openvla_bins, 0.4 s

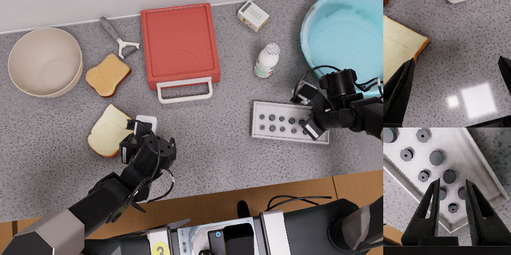R 303 -20 948, -19 4 98, 69 -70 16, 25. L -95 30 860, 7 -45 89, 99 11 -2, 94. Camera 987, 0 -22 -98

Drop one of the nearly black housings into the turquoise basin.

127 129 134 129 128 128 66 128 128 128 128 128 128 255
